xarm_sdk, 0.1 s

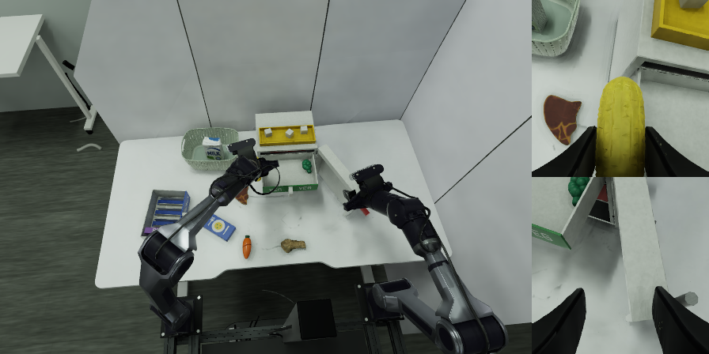R 281 -236 229, 62 24 -75, 37 -93 0, 48. L 386 48 213, 52 -12 -85, 9 -98 19, 32. Camera -99 32 1038, 48 -1 -88, -7 -100 -2
right.set_servo_cartesian([280.8, -236.0, 228.8, 179.7, -41.7, 21.6])
right.set_gripper_position(406)
left.set_servo_cartesian([386.0, 48.3, 212.8, 167.2, -29.7, 11.9])
left.set_gripper_position(276)

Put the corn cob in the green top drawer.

right.set_servo_cartesian([280.8, -236.0, 228.7, 179.7, -41.7, 21.7])
right.set_gripper_position(411)
left.set_servo_cartesian([384.9, 13.0, 225.5, 165.8, -30.4, 6.4])
left.set_gripper_position(0)
